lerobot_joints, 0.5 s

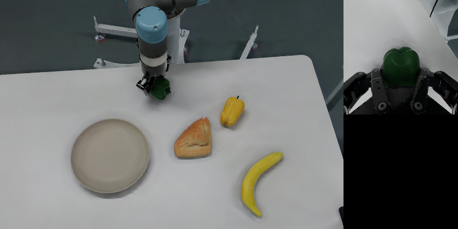R joints 122 -95 -125 -52 90 144, 440 119 16, -1 0 -100, -93 37 1, 55. Camera 987 304 969, -44 -10 -89, -25 97 1
{"j1.pos": 122.4, "j2.pos": -94.9, "j3.pos": -124.6, "j4.pos": -51.8, "j5.pos": 89.7, "j6.pos": 144.2, "grip.pos": 62}

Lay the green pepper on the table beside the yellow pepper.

{"j1.pos": 122.6, "j2.pos": -91.9, "j3.pos": -121.7, "j4.pos": -57.7, "j5.pos": 89.8, "j6.pos": 144.5, "grip.pos": 16}
